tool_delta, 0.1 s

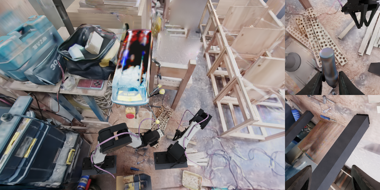R 289 1170 280, -71 54 -45, 70 58 -41, 48. L 93 965 274, 48 77 42, 49 16 -86, 19. Camera 1403, 0 83 55, 100 0 0

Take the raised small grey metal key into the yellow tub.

R477484498521497515499 L553523528498517510481
